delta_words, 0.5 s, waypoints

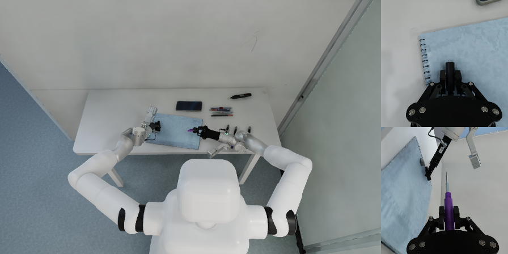R 38 1072 666, -94 7 33, -2 -99 14, 14. L -189 1155 757, 26 65 72, 94 0 -34, 14. Camera 1179, 1 84 54, 100 -1 0

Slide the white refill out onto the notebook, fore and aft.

R right 0 tipaway 0 close 14 L right 24 up 60 near 32 cw 19 tipright 1 open 9
